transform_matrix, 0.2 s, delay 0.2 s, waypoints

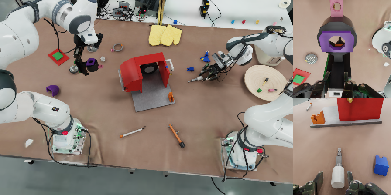R 451 -322 25, -35 73 -59, 92 39 -6, 46. L 319 453 322, -18 39 -90, -98 -2 19, 26. Camera -283 28 1110, 44 3 -90, 9 -100 1
right matrix: -0.188 0.917 -0.352 0.451 0.559 0.394 0.729 -0.322 0.808 -0.060 -0.587 0.025; gripper: 0.046
left matrix: -0.061 -0.982 -0.181 0.319 -0.920 -0.015 0.391 0.453 -0.387 0.190 -0.902 0.322; gripper: 0.026

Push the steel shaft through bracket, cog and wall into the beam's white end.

right matrix: -0.184 0.927 -0.328 0.453 0.560 0.373 0.740 -0.318 0.808 -0.047 -0.587 0.020
left matrix: -0.121 -0.968 -0.218 0.389 -0.981 0.082 0.177 0.410 -0.153 0.235 -0.960 0.317; gripper: 0.000
